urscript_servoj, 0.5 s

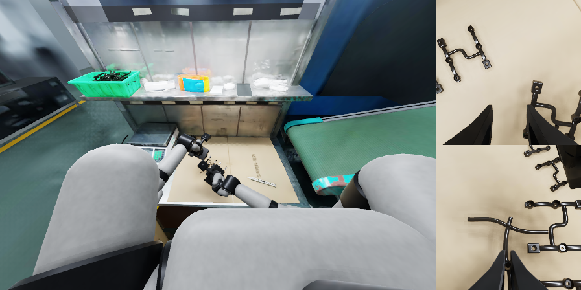R joints 2 14 -54 -103 -12 41 7, 450 118 55, 66 43 -62, 71 -62 33, 5. L joints -10 31 -21 -109 18 66 -13, 547 149 92, 43 -24 -87, -52 -86 -2, 29. Torso joints 687. Base. Camera 65 60 661, 71 1 -71, 0 -100 -1
servoj([0.0384, 0.2521, -0.9485, -1.7926, -0.2067, 0.7106, 0.1306]) # right
rq_move(242) # right
servoj([-0.1659, 0.5329, -0.3596, -1.9072, 0.3184, 1.1566, -0.2188]) # left
rq_move(173) # left
set_torso([0.687])
set_base([0.000, 0.000, 0.0000])

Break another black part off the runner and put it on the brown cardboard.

servoj([0.1346, 0.2151, -0.9427, -1.8162, -0.3722, 0.7398, 0.1193]) # right
rq_move(255) # right
servoj([-0.2105, 0.5846, -0.4209, -1.9433, 0.3243, 1.1786, -0.2812]) # left
rq_move(170) # left
